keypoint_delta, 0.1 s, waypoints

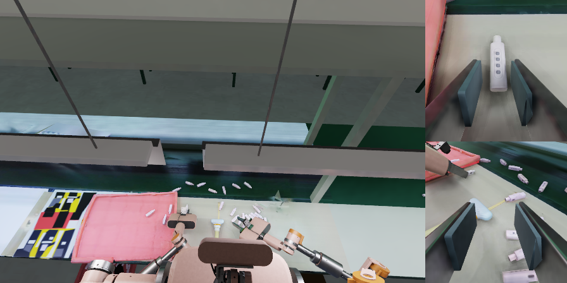R 134 1136 511, -67 41 62, 68 -1 74, 33. L -147 1226 611, 3 64 77, 100 0 -4, 25. Camera 1242, 0 72 69, 100 -1 0

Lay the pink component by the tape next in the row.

R498498500496500496502500503 L498475499496500501505500500
